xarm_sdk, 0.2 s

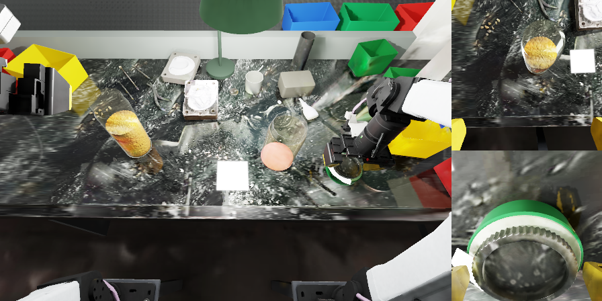R 309 -327 38, -7 1 -100, -9 -100 0, 87. L 276 293 323, 49 1 -87, -2 -100 -2, 94. Camera 56 -4 559, 49 1 -87, 1 -100 -1
right.set_servo_cartesian([309.4, -326.5, 38.5, -180.0, 4.2, -5.1])
right.set_gripper_position(787)
left.set_servo_cartesian([276.2, 292.8, 323.3, -178.9, -29.6, -1.5])
left.set_gripper_position(850)

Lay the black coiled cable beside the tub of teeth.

right.set_servo_cartesian([309.7, -326.6, 38.5, -180.0, 4.1, -5.1])
right.set_gripper_position(739)
